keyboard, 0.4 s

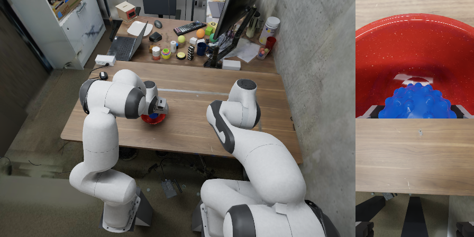R 251 797 468, 0 100 -2, 100 0 -7, 78. L -142 1059 702, 0 100 0, 99 0 -11, 51. Camera 1103, 1 85 53, 100 -2 0

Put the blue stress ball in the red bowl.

L> f1 w1 x6
